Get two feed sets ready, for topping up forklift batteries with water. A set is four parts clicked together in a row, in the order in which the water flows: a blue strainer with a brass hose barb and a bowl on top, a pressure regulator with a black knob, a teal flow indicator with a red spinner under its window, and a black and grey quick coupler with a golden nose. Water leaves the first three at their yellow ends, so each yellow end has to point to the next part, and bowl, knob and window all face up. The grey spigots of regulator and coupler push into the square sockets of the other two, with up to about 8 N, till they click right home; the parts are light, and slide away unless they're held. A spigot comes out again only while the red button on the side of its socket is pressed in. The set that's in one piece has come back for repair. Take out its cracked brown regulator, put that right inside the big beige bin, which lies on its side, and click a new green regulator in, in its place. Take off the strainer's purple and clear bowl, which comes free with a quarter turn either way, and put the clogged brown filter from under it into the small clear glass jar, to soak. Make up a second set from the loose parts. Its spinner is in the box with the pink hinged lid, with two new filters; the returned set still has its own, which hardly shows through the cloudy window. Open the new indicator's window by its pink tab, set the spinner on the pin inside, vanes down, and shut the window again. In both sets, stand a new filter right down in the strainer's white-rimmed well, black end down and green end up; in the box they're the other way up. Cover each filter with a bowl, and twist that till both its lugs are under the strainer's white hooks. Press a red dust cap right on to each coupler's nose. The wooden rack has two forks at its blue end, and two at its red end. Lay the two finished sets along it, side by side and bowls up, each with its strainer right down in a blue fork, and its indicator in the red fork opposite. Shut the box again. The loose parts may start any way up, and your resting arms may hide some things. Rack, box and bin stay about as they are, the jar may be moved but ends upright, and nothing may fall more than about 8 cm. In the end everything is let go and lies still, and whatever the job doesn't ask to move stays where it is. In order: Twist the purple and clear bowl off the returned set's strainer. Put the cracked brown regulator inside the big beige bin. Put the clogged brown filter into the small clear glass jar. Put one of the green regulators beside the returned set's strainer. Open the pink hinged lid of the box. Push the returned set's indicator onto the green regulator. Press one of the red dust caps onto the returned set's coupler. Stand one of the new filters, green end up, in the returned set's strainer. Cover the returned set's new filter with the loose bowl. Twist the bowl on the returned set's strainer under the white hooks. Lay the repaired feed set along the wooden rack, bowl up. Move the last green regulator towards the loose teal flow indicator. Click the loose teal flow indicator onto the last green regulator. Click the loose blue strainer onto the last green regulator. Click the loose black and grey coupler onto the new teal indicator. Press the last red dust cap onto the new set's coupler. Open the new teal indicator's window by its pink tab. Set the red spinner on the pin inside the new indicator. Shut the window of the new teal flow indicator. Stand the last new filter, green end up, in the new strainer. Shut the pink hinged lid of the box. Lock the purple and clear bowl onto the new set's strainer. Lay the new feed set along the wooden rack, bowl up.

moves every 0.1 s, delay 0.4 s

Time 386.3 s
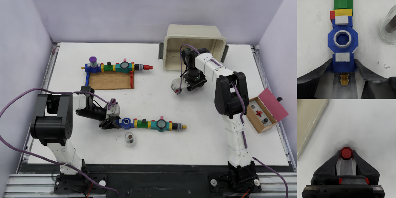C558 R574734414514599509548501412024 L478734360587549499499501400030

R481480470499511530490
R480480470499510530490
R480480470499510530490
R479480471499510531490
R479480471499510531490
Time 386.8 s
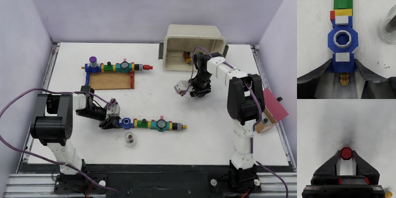C558 R571734398486599498536503407024 L478734360587549499499501400030

R478480471499510531490
R478480472499510531490
R478480472500509532490
R478480473500509532490
R479479472500509532490
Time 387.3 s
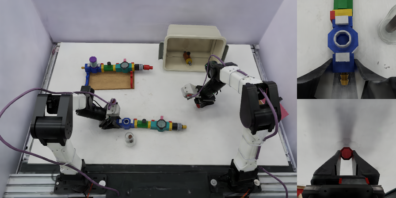C558 R569734382457590494522504403024 L478734360587549499499501400030

R478478473500509532490
R479478474501508532490
R482479485502506526490
R483480488502506524490
R485482491502505523490
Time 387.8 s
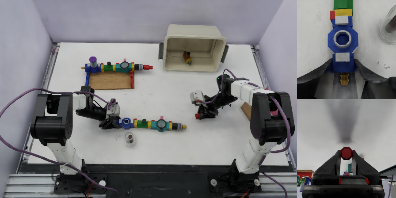C558 R565733367431573495509501400024 L478734360587549499499501400030

R486484488502505523490
R489483493502504518490
R490486500504502514490
R491488504505501510490
R493492504505501508490
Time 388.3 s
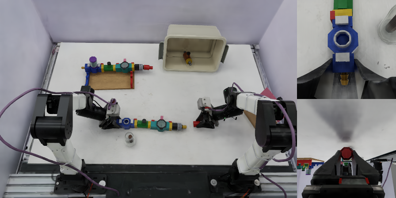C558 R561733357416554499500498400024 L478734360587549499499501400030

R494495502504501507490
R494496502503501507490
R495497502502501507490
R495497501502501507490
R495496501501501507490
